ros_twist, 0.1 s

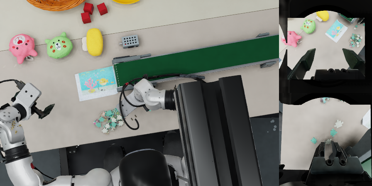R 257 -32 16, -1 1 -100, 89 46 0, 17. L 300 279 155, 40 -49 -77, -77 -64 1, 76. Camera 89 7 1240, 15 -3 -99, -18 -98 0

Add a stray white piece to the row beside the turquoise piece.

right_twist: {linear: {x: 0.000, y: 0.000, z: 0.000}, angular: {x: 0.00, y: 0.00, z: 0.00}}
right_gripper: {position: 0.014}
left_twist: {linear: {x: 0.000, y: 0.000, z: 0.000}, angular: {x: 0.00, y: 0.00, z: 0.00}}
left_gripper: {position: 0.076}
